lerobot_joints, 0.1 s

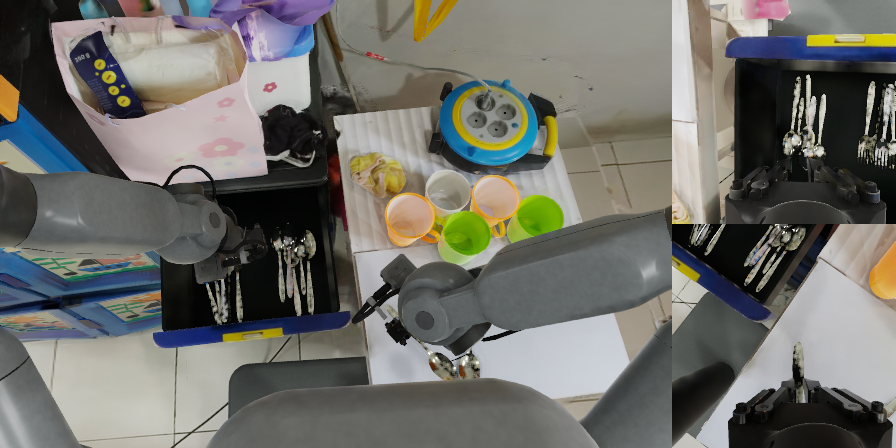R joints 64 54 -117 139 145 -22 42, 262 -144 65, 10 2 -100, 62 -78 4, 12. L joints 117 74 -48 -113 1 -2 10, 421 104 39, 17 -25 -95, -9 96 -26, 19. Camera 102 -17 976, 36 -2 -93, -6 -100 0
{"right_j1.pos": 64.5, "right_j2.pos": 53.7, "right_j3.pos": -116.8, "right_j4.pos": 138.6, "right_j5.pos": 145.0, "right_j6.pos": -22.5, "right_j7.pos": 41.7, "right_grip.pos": 13, "left_j1.pos": 116.5, "left_j2.pos": 73.6, "left_j3.pos": -48.1, "left_j4.pos": -113.3, "left_j5.pos": 1.4, "left_j6.pos": -2.0, "left_j7.pos": 9.7, "left_grip.pos": 21}

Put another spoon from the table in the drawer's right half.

{"right_j1.pos": 64.2, "right_j2.pos": 55.1, "right_j3.pos": -116.1, "right_j4.pos": 138.6, "right_j5.pos": 145.1, "right_j6.pos": -22.7, "right_j7.pos": 41.7, "right_grip.pos": 0, "left_j1.pos": 116.5, "left_j2.pos": 73.6, "left_j3.pos": -48.1, "left_j4.pos": -113.3, "left_j5.pos": 1.4, "left_j6.pos": -2.0, "left_j7.pos": 9.7, "left_grip.pos": 23}
